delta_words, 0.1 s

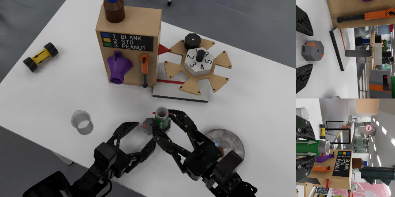R 29 622 252, -64 4 77, 77 -2 64, 32. L -6 806 284, 61 28 74, 77 1 -64, 61. Camera 826, 0 90 44, 100 0 0

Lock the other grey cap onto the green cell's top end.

R right 0 close 12 L right 7 down 4 away 6 tipaway 0 open 1
